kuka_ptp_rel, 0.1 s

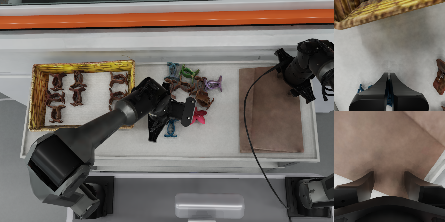R joints 5 103 -57 2 48 67, 310 -270 -59, 4 2 -100, 90 44 5, 51. L joints -42 101 -58 -1 54 62, 217 91 -50, -1 0 -100, 97 -25 -1, 3. Camera 3 0 846, 25 8 -96, -2 -100 -9

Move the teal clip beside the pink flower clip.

R: PTP_REL {A1 -0.20, A2 -0.14, A3 0.20, A4 0.29, A5 -0.23, A6 -0.29}
R: GRIP(49.8)
L: PTP_REL {A1 0.09, A2 -0.02, A3 -0.02, A4 -0.01, A5 0.01, A6 0.13}
L: GRIP(0.0)
